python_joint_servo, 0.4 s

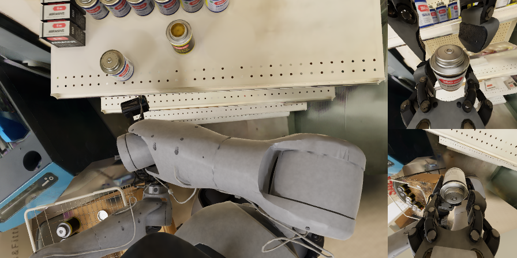R joints -95 87 119 -113 129 40 23, 357 -80 -31, 20 8 -98, -40 -90 -16, 67. L joints 162 77 -129 -122 -32 51 71, 369 -82 -78, 68 -73 7, -71 -68 -18, 67. Camera 204 -217 715, 13 5 -99, -70 -70 -13
right.servo_j([-1.663, 1.524, 2.086, -1.977, 2.245, 0.692, 0.406])
right.gripper.move(0.067)
left.servo_j([2.827, 1.343, -2.260, -2.135, -0.559, 0.886, 1.236])
left.gripper.move(0.067)

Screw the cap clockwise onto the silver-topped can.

right.servo_j([-1.603, 1.489, 2.097, -1.969, 2.197, 0.737, 0.478])
right.gripper.move(0.068)
left.servo_j([2.828, 1.344, -2.259, -2.134, -0.562, 0.886, 1.231])
left.gripper.move(0.027)
